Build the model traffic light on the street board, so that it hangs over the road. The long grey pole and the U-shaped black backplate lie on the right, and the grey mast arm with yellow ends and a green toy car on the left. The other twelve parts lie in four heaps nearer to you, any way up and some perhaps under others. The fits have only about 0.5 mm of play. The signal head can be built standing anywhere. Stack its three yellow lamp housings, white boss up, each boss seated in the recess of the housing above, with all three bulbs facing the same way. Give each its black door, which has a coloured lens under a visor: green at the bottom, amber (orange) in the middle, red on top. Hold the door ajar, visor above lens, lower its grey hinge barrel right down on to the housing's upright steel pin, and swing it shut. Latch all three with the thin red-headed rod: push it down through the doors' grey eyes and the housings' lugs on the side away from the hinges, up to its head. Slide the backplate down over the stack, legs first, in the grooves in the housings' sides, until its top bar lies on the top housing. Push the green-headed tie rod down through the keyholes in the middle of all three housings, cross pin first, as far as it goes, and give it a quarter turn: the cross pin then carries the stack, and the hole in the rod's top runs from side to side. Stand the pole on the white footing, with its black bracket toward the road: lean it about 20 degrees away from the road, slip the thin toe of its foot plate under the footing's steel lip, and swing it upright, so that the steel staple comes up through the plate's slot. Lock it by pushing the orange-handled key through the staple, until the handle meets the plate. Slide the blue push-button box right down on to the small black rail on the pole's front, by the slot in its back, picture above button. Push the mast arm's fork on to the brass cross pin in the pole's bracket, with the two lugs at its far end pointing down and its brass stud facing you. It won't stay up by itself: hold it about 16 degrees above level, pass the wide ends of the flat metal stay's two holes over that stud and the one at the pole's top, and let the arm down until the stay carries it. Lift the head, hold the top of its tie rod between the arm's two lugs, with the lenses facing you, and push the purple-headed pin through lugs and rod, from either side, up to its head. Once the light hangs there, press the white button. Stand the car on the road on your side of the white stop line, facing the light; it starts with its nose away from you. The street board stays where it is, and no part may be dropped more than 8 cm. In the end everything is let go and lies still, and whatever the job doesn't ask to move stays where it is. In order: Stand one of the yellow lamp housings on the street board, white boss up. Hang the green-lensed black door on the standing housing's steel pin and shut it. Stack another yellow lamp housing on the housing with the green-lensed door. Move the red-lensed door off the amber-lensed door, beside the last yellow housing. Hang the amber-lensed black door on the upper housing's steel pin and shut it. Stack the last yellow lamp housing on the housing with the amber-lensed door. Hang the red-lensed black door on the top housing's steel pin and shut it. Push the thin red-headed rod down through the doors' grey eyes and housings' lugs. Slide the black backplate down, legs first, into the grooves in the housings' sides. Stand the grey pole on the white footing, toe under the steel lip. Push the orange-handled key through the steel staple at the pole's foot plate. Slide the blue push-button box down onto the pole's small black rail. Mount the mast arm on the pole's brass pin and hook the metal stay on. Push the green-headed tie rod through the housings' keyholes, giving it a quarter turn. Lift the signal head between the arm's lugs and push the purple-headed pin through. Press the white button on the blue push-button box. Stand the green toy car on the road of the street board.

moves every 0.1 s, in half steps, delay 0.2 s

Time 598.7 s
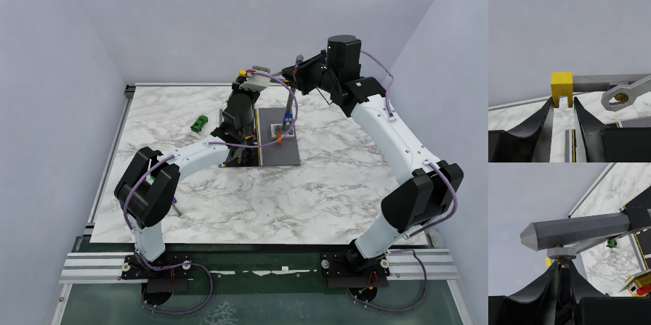C560 R531627399460540582537589474009 L500637403500485599597525504018

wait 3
R502500499
R505500502
R505500502
R505500502500502496491
R504500503
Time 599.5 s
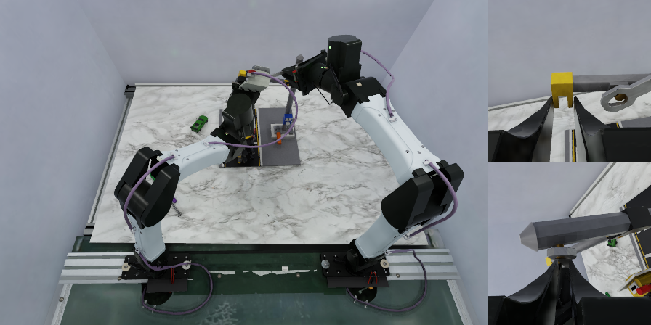C560 R531627399459540582537589474009 L500637403500485599597525504018

R503500501
R503500501500502496491
R505500502501504493491
R506500504501504493491
R504502505502504495491
R507500505502504495491
R507500505502504495491
R506500504500504496491
R506500504502504495491
R506500504500504496491
R506500504500504496491
R504500505
